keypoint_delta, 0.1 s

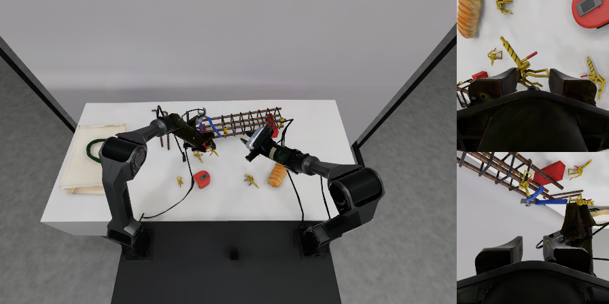R 76 751 507, -66 36 66, -62 23 -75, 25. L -72 856 528, 54 84 8, -84 54 -4, 42. Camera 1003, 1 86 51, 100 -1 0

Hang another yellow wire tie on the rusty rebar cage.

R500500500497501497503499503 L520487514549476492523466506
